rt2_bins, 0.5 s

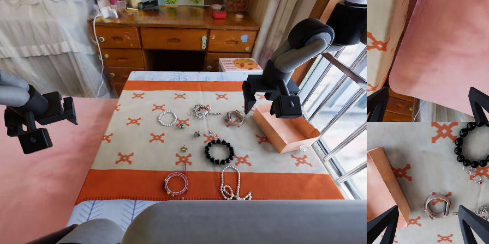R 395 -150 133, 1 0 -100, 4 100 0, 67. L 362 400 106, 23 10 -97, -43 90 -1, 89. Base. Camera 65 61 438, 69 -1 -73, -1 -100 0

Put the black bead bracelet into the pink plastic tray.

0 106 151 103 127 129 112 161 128 128 128 128 128 128 3 128 128 128
